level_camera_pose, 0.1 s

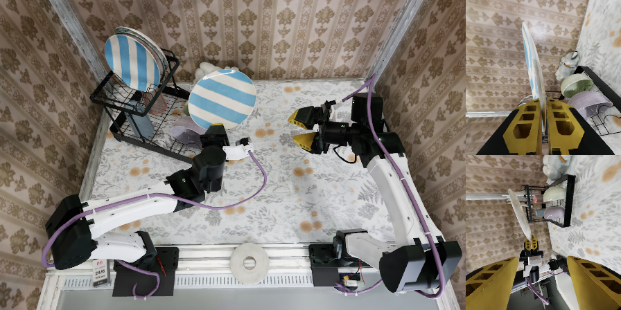R 150 635 440, -85 36 38, 32 93 -17, 69. L -56 650 462, 10 10 99, 14 98 -12, 5. Camera 948, -3 87 50, 100 3 0
R537659360415536538532593483069 L486663366510510599514598488005

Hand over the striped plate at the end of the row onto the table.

R537659360415536538532593483068 L490661359525520595505597478000
